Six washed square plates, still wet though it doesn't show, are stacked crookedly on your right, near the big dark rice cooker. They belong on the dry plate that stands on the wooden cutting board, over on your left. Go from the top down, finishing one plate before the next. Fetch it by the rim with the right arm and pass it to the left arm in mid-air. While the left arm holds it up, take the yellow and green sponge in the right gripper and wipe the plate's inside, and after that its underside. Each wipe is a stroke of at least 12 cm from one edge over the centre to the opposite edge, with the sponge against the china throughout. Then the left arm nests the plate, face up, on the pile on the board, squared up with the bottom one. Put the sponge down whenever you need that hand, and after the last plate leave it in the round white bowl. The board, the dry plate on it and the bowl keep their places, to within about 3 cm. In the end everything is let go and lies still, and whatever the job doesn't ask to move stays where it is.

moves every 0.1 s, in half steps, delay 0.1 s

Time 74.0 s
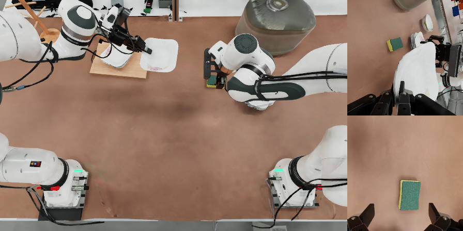C569 R550718386494597524506476597089e615593293 L472687395582556487549420465009e378596305

R568592588456514490500 L502500504
R558602588460512492500 L502502504
R528602564472510494500 L502502504
R504598540478506496500 L504502504
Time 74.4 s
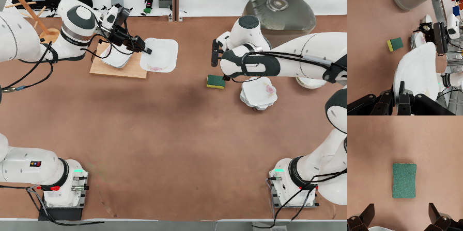C569 R564731399500600506513494599089e604600301 L472687395582556487549420464009e378596304

R486574516486502500500 L504502504
R478552504490500504500 L504500504
R478524498492500506500 L504500504
R480508500494500506500 L504500504
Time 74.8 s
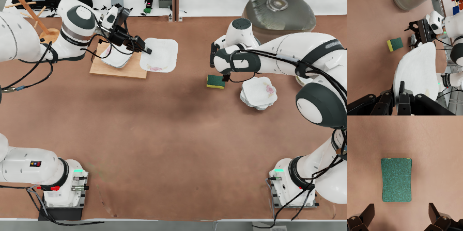C569 R564740401503600502513498599089e597606308 L472687395582556487549420464009e378596304

R484500500496500508500 L504500504
R486500500496500508500 L504500504
R486502498494500506500 L504500504
R486502498494500506500 L504500504
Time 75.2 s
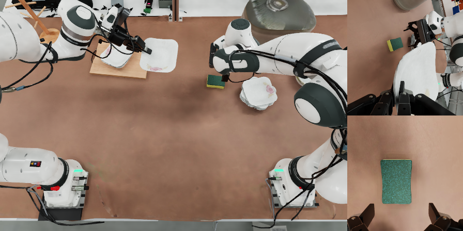C569 R563741401503600502513498599089e596606308 L472687395582556487549420465009e378596305

R488502498496502506500
R492502500
R496504500
R500504500
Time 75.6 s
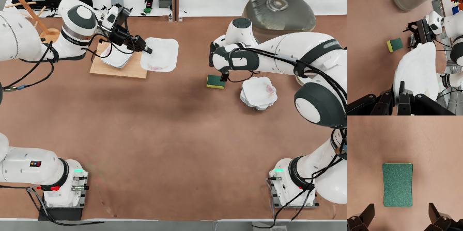C569 R562740401500600500514500599089e596606309 L472687396582555487548420465009e378596305

hold
hold
hold
hold
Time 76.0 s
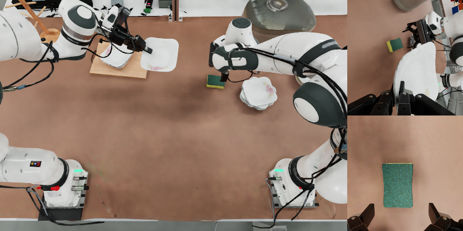C569 R562741401500600500514500599089e596607309 L473687396582555487548420465009e378596306

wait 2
R500510496
R498522494
R496550488500502500500
R496574484
R498586488
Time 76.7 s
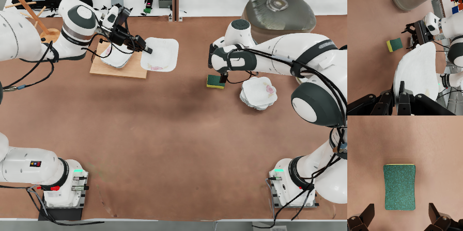C569 R561745399499600498515502599089e594609310 L473687396582555486548420465009e378596306

R502586492502502498500
R506566496
R504542500
R500518506
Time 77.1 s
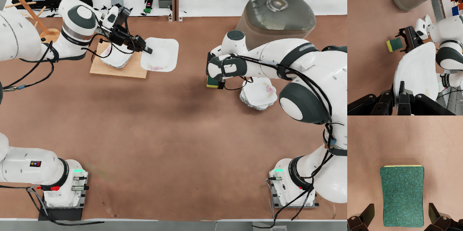C569 R561757397501600498516502599089e591613314 L473687396582555486548420465009e378596306

R498502508
R496496508
R498496506
R498496504504500502460
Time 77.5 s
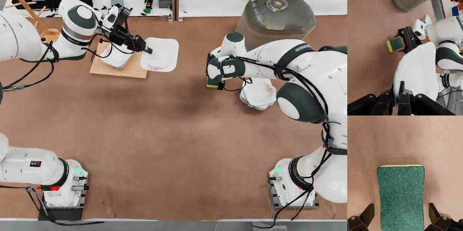C569 R561758398501600498516502599089e590614314 L473687396582555486548420465009e378596306

R498498502504500502460
R500498500504500502460
R502498498502500500460
R504500496502500500460
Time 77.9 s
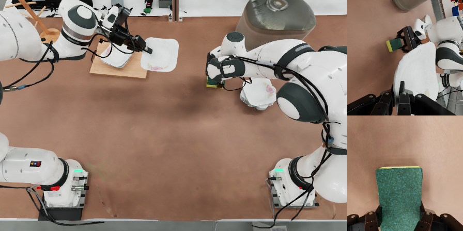C569 R560758399500600499516501599054e590614314 L473687396582555486548420465009e378596306

R504500494500500500460
R504500494500500500460
R504500494500500500460
R502498494
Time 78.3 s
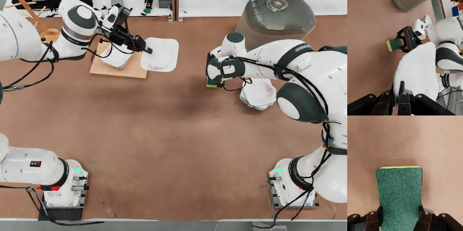C569 R561758399500600500516500599054e590614314 L473687396582555486548420465009e378596306

R502496494
R502496496
R500496496
R500486496
R500476496
R498446490500500506490
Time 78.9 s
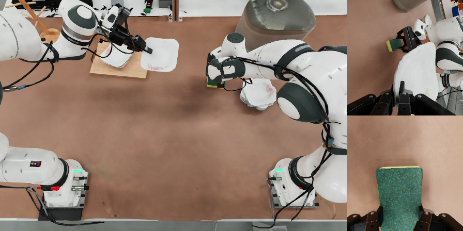C569 R561758399500600500516500599054e591613314 L473687396582555486548420465009e378596305

R496420484502500512490
R490378466504498532490
R486346450506498550490
R478320426510500576490
